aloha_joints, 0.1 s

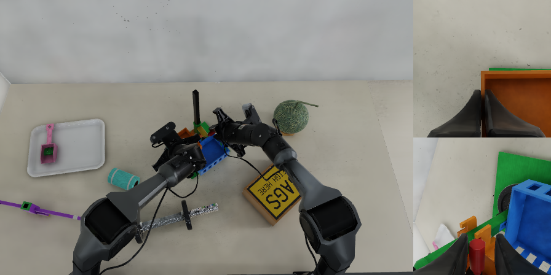R joints 22 107 -78 45 31 37, 435 -46 170, 43 55 -72, -56 -46 -69, 24. L joints -44 117 -87 39 63 -100, 398 96 124, 46 34 -82, 62 -79 2, 3. Camera -2 -7 1046, 43 -1 -90, -2 -100 0
[-0.760, 2.034, -1.513, 0.677, 1.097, -1.751, 0.03, 0.387, 1.873, -1.356, 0.792, 0.540, 0.638, 0.23]

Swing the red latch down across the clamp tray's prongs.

[-0.759, 2.032, -1.508, 0.674, 1.103, -1.746, 0.00, 0.398, 1.870, -1.355, 0.788, 0.515, 0.646, 0.09]
